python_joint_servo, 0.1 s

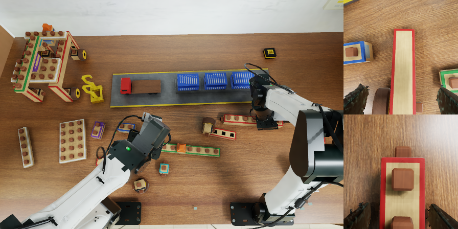R joints -1 112 65 -44 29 95, 323 -333 19, -3 -49 -87, -100 8 -1, 54. L joints -39 71 40 -38 -19 -18, 237 131 93, 47 4 -88, -24 -95 -18, 65. Camera 60 36 785, 36 1 -93, 0 -100 -1
right.servo_j([-0.016, 1.959, 1.127, -0.764, 0.511, 1.656])
right.gripper.move(0.054)
left.servo_j([-0.677, 1.237, 0.701, -0.666, -0.330, -0.312])
left.gripper.move(0.065)

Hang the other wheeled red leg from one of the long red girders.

right.servo_j([-0.016, 1.955, 1.116, -0.757, 0.512, 1.647])
